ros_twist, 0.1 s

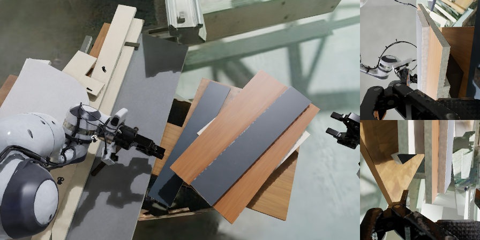R 476 -569 89, 70 62 -36, 27 23 93, 88. L 430 16 74, -50 -85 -14, 11 10 -99, 87. Camera 194 -11 913, 39 -5 -92, -12 -99 0

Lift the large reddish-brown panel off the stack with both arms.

right_twist: {linear: {x: 0.016, y: 0.019, z: -0.024}, angular: {x: 0.00, y: 0.00, z: 0.00}}
right_gripper: {position: 0.063}
left_twist: {linear: {x: -0.012, y: -0.022, z: -0.013}, angular: {x: 0.00, y: 0.00, z: 0.00}}
left_gripper: {position: 0.050}
